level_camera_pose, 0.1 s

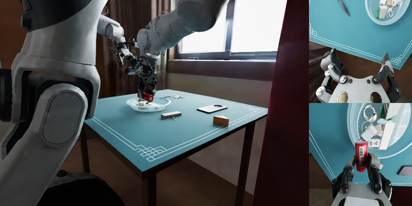R -42 173 783, -14 98 17, 80 1 60, 33. L -157 57 1135, 40 88 -26, -53 0 -85, 120. Camera 259, 0 25 97, 100 0 0
R489543446486598517580501560033 L461514534540588474447500415120

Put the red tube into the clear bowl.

R492543455487598516579500561000 L461514534540588474447500415121
